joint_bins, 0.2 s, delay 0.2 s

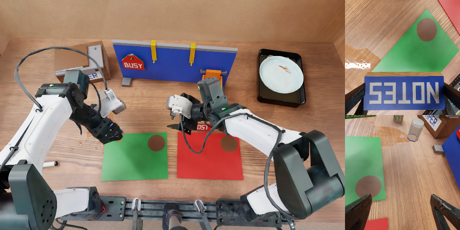R joints 27 89 46 -6 -35 -47, 294 -3 121, 25 75 -61, 97 -16 20, 79. L joints 2 79 58 -66 20 44, 234 199 129, 6 -35 -93, -69 -69 22, 84. Camera -47 1 799, 45 0 -89, 1 -100 1

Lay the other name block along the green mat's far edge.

131 138 123 165 111 93 210 134 138 137 125 144 176 117
